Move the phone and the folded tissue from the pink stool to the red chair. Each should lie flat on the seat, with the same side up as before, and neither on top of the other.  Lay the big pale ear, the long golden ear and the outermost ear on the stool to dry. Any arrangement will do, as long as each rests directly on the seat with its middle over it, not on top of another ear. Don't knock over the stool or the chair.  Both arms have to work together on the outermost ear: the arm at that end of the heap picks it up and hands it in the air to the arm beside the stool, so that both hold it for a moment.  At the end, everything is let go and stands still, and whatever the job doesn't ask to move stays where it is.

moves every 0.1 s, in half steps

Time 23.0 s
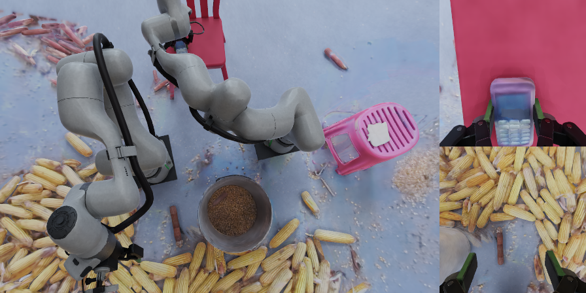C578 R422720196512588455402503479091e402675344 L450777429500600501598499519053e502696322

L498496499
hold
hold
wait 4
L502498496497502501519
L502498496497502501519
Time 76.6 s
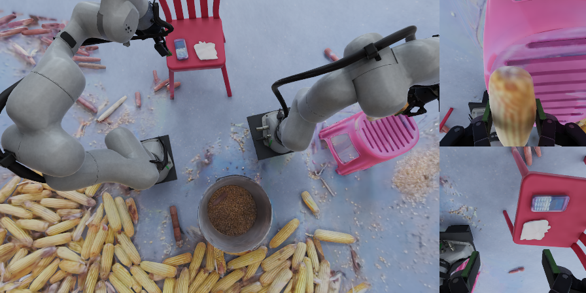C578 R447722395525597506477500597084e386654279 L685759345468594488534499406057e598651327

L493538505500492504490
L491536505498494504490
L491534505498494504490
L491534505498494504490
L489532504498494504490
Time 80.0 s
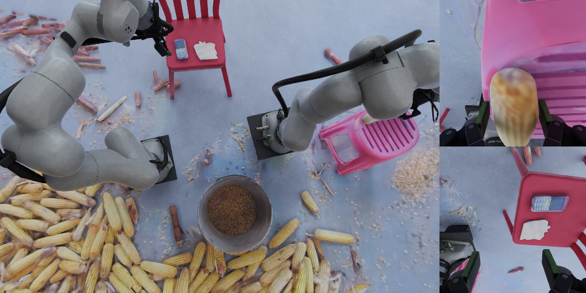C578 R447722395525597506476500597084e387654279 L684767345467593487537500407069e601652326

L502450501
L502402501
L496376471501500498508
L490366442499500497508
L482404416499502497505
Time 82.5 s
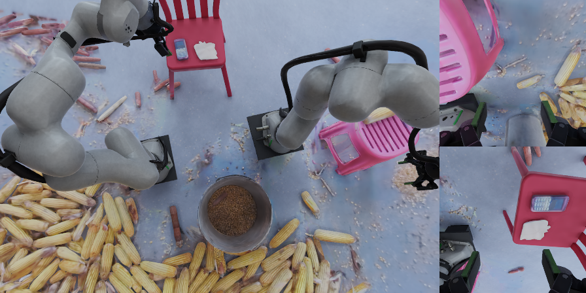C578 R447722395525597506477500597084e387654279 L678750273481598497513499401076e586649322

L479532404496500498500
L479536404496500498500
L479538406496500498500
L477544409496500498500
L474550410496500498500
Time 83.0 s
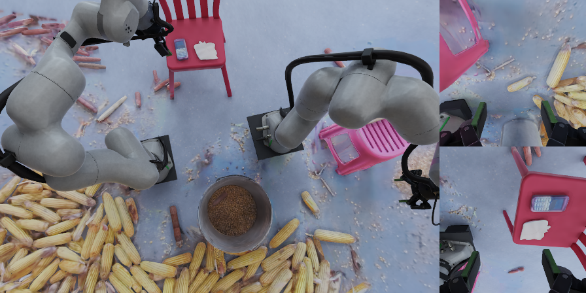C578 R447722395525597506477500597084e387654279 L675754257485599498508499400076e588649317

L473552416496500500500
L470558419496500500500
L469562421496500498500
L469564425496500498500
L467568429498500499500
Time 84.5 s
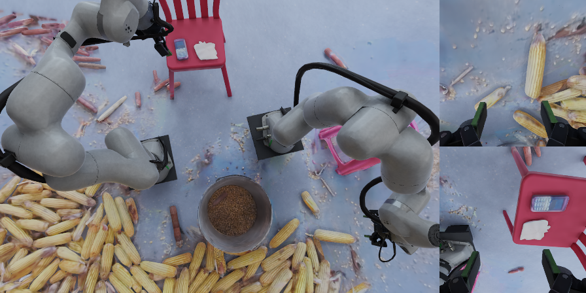C578 R447722395525597506476500597084e387654279 L657790218494600498492498400076e599657295

L472580451502502496500
L476580449503502495500
L478578448503502495500
L481574447
L489558459502498496500
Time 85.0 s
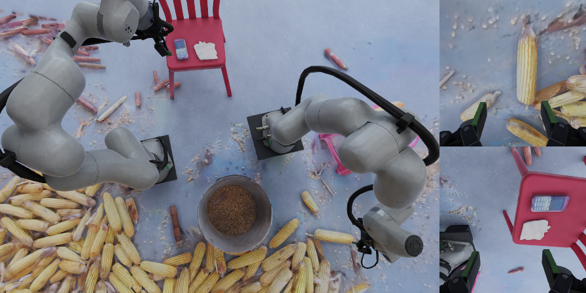C578 R447722395525597506477500597084e387654279 L650803209497600499487499401076e602662286

L494552466e508532451
L496544471502498496500
L499540475
L498538477
L502534481
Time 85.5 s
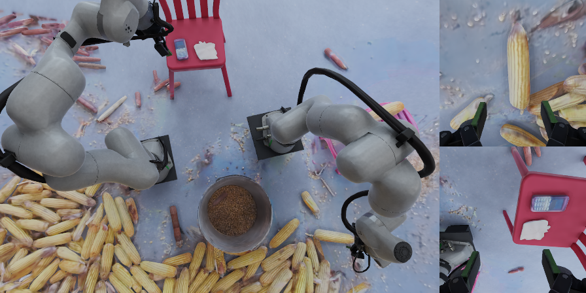C578 R447722395525597506477500597084e387654279 L647809204498600499484499401076e603666280

L505530485501494498500
L506528487
L505526489502496496500
L505526489
L504524491
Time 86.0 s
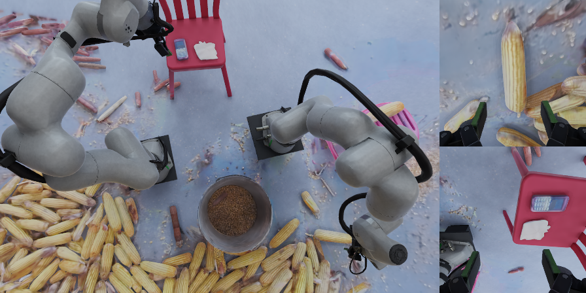C578 R447722395525597506477500597084e387654279 L646813202499600499483499401076e603668277

L507520495503494499500
L510516498503494499500
L513512500501494498500
L513510502501494498500
L512510503501494498500
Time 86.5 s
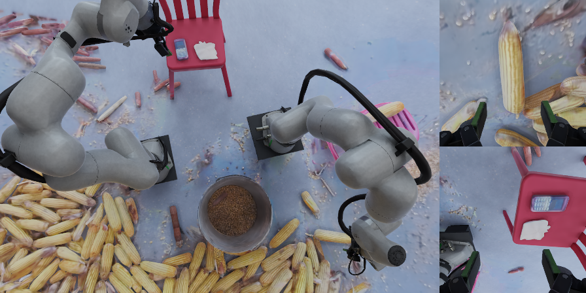C578 R447722395525597506477500597084e387654279 L646814201499600499483499401076e603669276

L512510503503494499500
L510508503
L506506501
hold
hold
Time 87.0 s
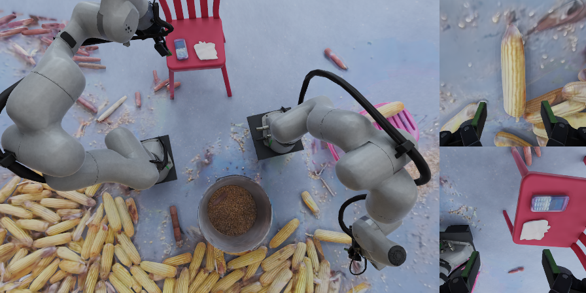C578 R447722395525597506477500597084e387654279 L647815201500600500486500401076e604670275

hold
hold
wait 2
L494528504
L490558502
L487576500
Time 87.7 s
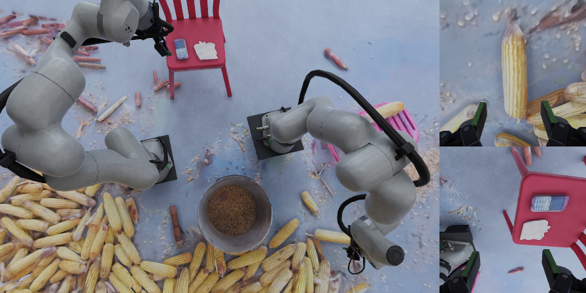C578 R447722395525597506477500597084e387654279 L646818202499600501486501401076e604672273

L488594497
L493596492
L498592490
L501566489
L503554488
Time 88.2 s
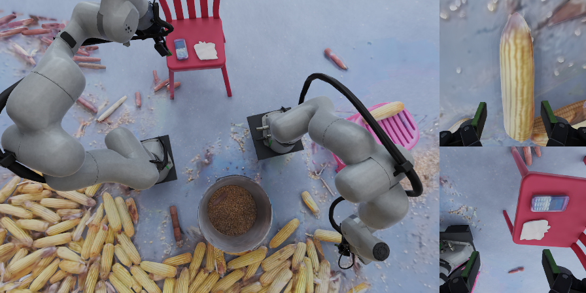C578 R447722395525597506477500597084e387654279 L645834203499600502485502401076e607681266

L502544487
L502540487
L501538489
L501534489
L500530491
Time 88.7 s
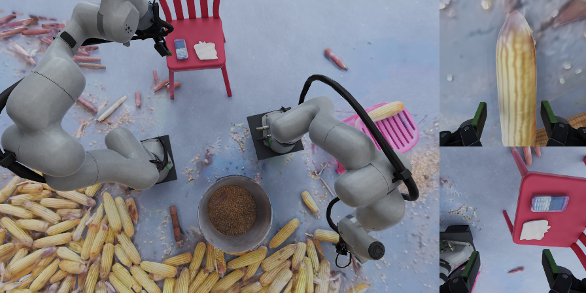C578 R447722395525597506477500597084e387654279 L645840202500600502485502401076e609685263

L500526491
L500524491
L500522491
L500518491
L500514491
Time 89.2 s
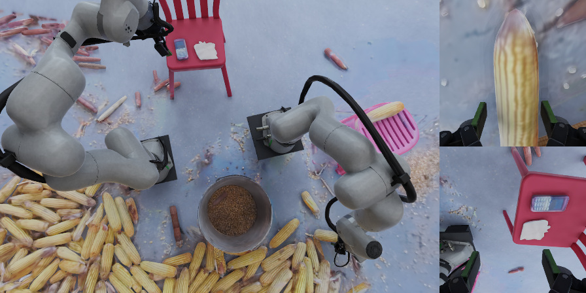C578 R447722395525597506477500597084e387654279 L645844202500600502485502401076e610688262

L500508491
L500506491
L499504493
L499502493
L498502495
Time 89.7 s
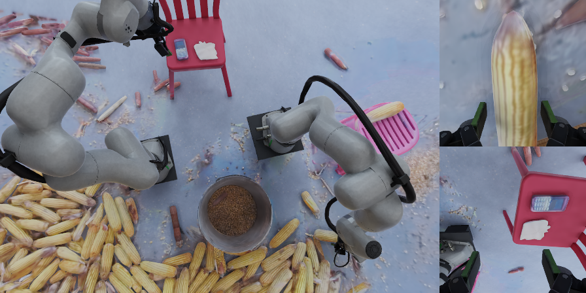C578 R447722395525597506477500597084e387654279 L645845202500600501485501401076e610689261

L497502496
L496502498
hold
hold
hold
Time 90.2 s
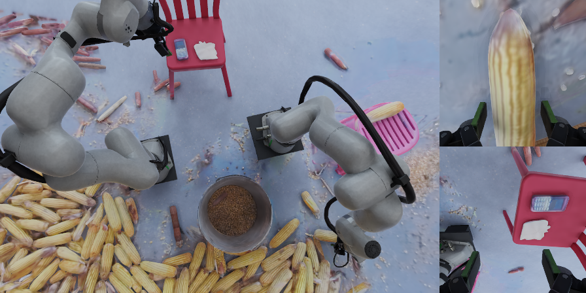C578 R447722395525597506477500597084e387654279 L645845201500600500485500401076e610689261

hold
hold
hold
hold
hold
L499498502500500500460
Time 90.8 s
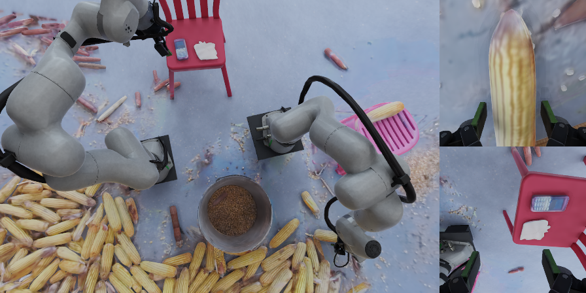C578 R447722395525597506477500597084e387654279 L645845201500600500486500401075e610689261

L499498502500500500460
L499498502500500500460
L499498502500500500460
L499498502500500500460
L500498500500500500460
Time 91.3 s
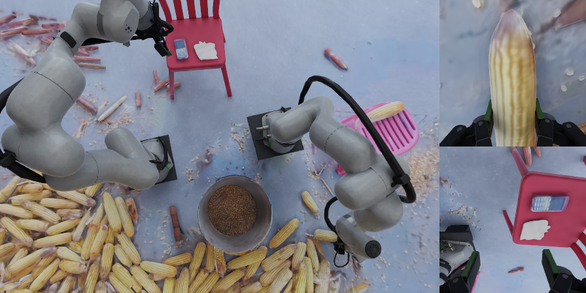C578 R447722395525597506477500597084e387654279 L645845201500600500486500401053e610689261

L500498500500502500460
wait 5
L499450502
L499402502
L503358508500500500490
L501326521
L499360526
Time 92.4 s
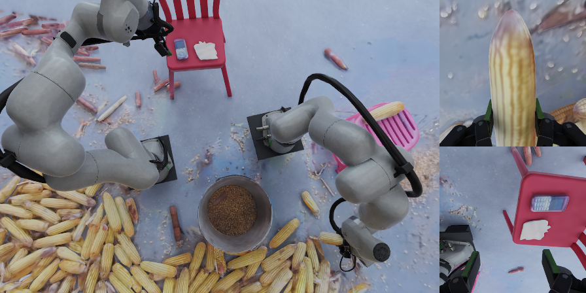C578 R447722395525597506477500597084e387654279 L646830199501600498486498401053e607680267

L504364546504496502490
L512366563504494502490
L523362582504490502490
L530352594504488502490
L532350604504486502490
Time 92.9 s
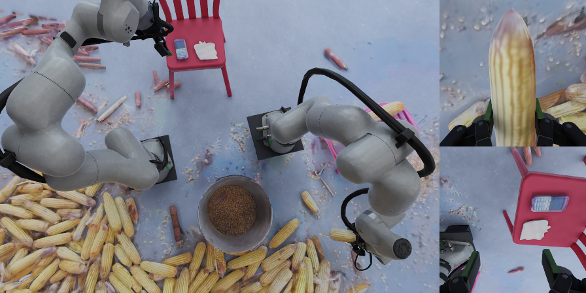C578 R447722395525597506477500597084e387654279 L650810207501600499490499401053e603666280

L532350609504486502490
L530354609502486501490
L530356609502486501490
L530358609502486501490
L531358608502486501490
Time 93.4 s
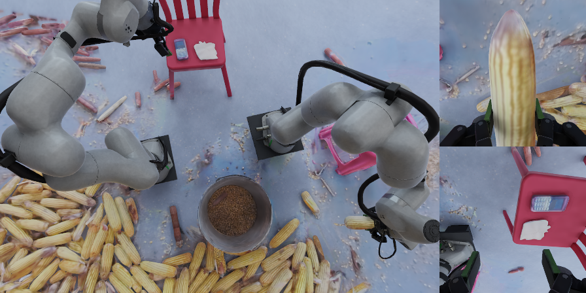C578 R447722395525597506477500597084e387654279 L658786224500600499500499400053e595654299

L534360609503486499490
L535362612503486499490
L538370620504488497490
L540378625504488497490
L535400621504488495490
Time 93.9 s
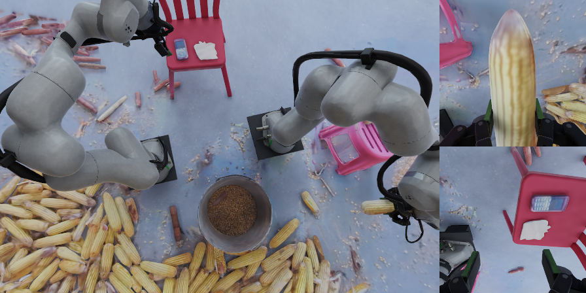C578 R447722395525597506477500597084e387654279 L666762244498600498510498401053e585649318

L531418612504488495490
L524434602506490496490
L523444600505492498490
L524450602505492498490
L526452603506492496490
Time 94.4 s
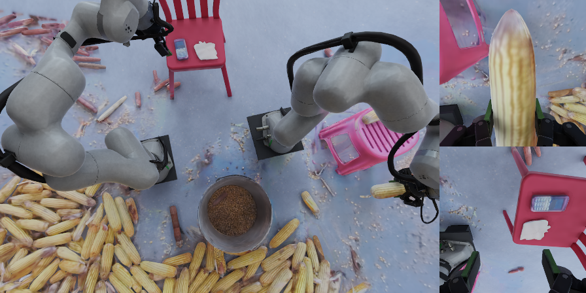C578 R447722395525597506477500597084e387654279 L670752260498600497517498402053e579648328

L524458607506490496490
L523462609506490496490
L522466608506492496490
L522470612506492496490
L521476614505492498490
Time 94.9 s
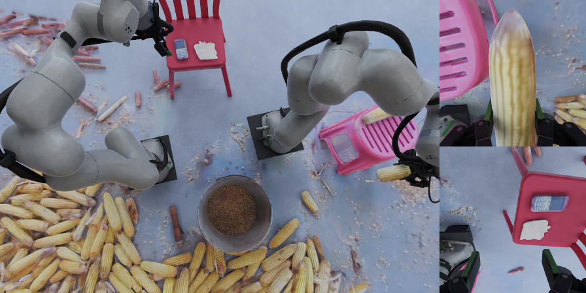C578 R447722395525597506477500597084e387654279 L675748277499600497523498403053e574649334

L518478611505492498490
L517480612505492498490
L517482612505492498490
L518482611506492496490
L518484611508490497490
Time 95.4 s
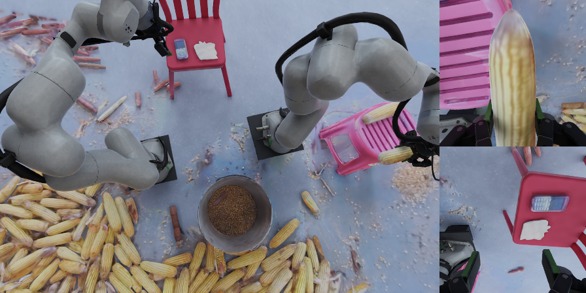C578 R447722395525597506477500597084e387654279 L679748295499600497529497404053e571650337

L517484612507490499490
L516484610507492499490
L517486612507492499490
L519488613507492499490
L519490609507492499490
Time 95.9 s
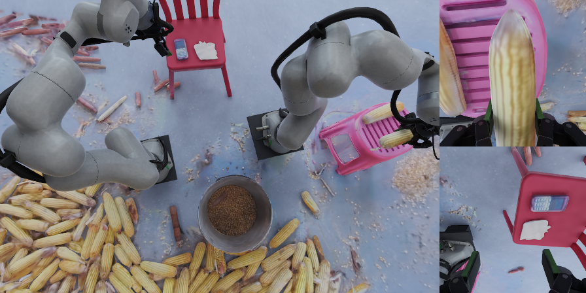C578 R447722395525597506477500597084e387654279 L682749312499600497534498406053e569650339

L518516593505492498490
L517536577505494498490e514500507
L517554561508496497490
L515544543508498497490
L516542527508500497490
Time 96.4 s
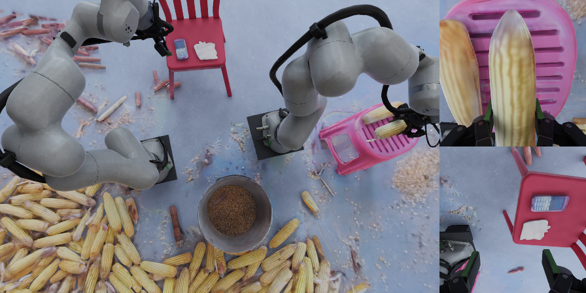C578 R447722395525597506477500597084e387654279 L682756322499600496538497407053e571650340

L516536518508500497490
L516534517508502497490
L515530516508502497490
L515524516507502499490
L515518516505500498490
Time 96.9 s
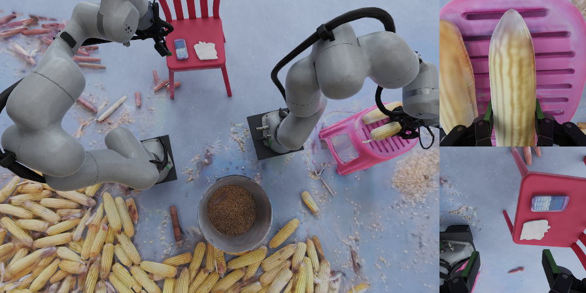C578 R447722395525597506477500597084e387654279 L682763323499600498537498407053e574650338

L515516516505500498490
L515514514
L514514513
L513512510
L513506510
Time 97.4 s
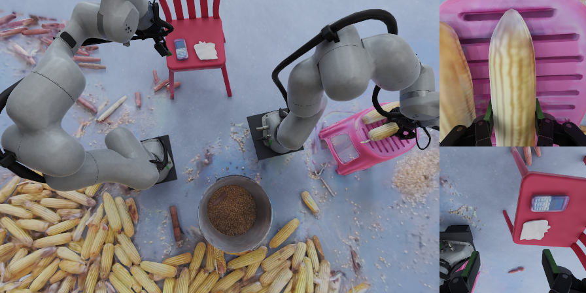C578 R447722395525597506477500597084e387654279 L683767323499600498537499407053e576649337

L513500510
L513496510
L513496510
L513496510
L513496510
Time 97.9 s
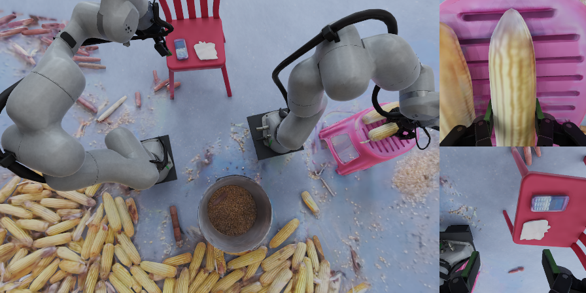C578 R447722395525597506477500597084e387654279 L683767323499600498538499407053e577649337

L513496510
L511496510
L507496508
L505496504
hold
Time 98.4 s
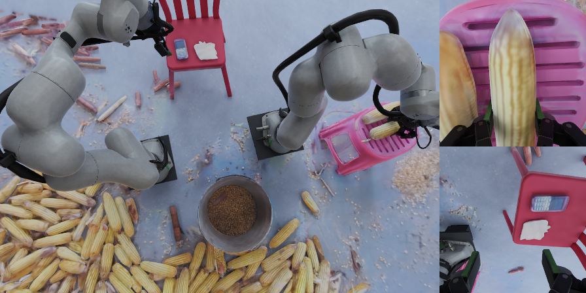C578 R447722395525597506477500597084e387654279 L684767325500600500537500407053e577649337

hold
L496498498
L495498497
L495498497
L495498497
L495498497
L495498497
L495498497
L496498498
hold
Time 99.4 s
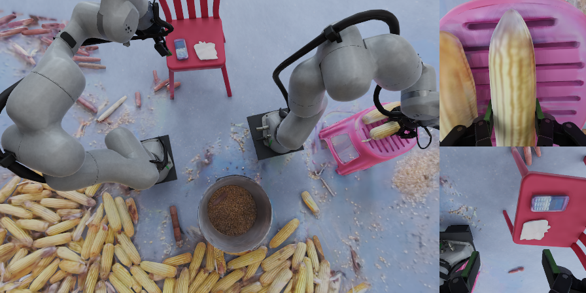C578 R447722395525597506477500597084e387654279 L684767325500600500537500407053e578649337

hold
hold
hold
L498498499501500498514
L500498500501500498512
L500498500500500500512
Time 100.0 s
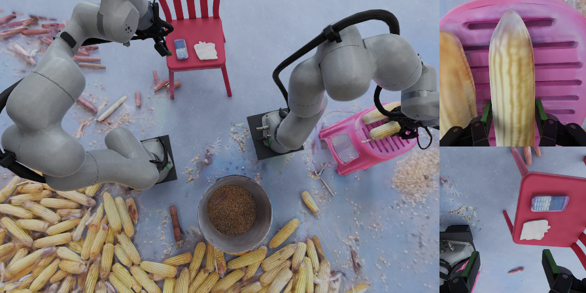C578 R447722395525597506477500597084e387654279 L685766324500600500537500407062e577649337

L497502501500500500506
L496506503
L496508503
L496508503
L496508503
L496508503
L496508503
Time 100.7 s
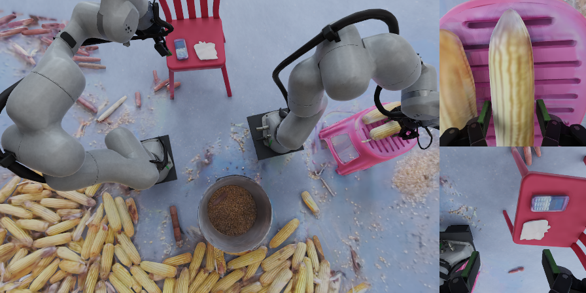C578 R447722395525597506477500597084e387654279 L684766324500600500537500407065e577649337

L498506504
L501456503
L504408502
L489380477498498499512
L473368454499498497512
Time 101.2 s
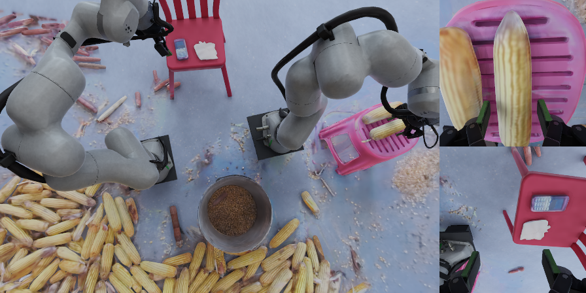C578 R447722395525597506477500597084e387654279 L684760324499600501538501407068e574650339

L455404432497496496509
L444444422
L441476423498496499500
L438498422
L438504417497496501500
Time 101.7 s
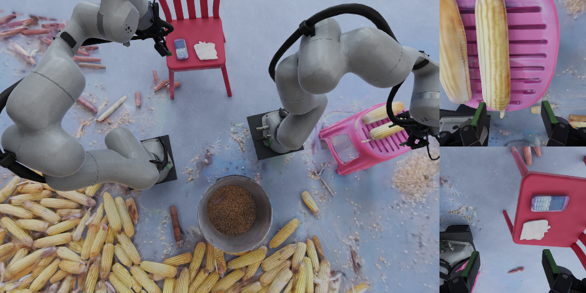C578 R447722395525597506477500597084e387654279 L675748311500600502540502409077e563651342

L438504415496496500500
L436500412496494500500
L436500407494494499500
L436498407491494500500
L434500406491494500500
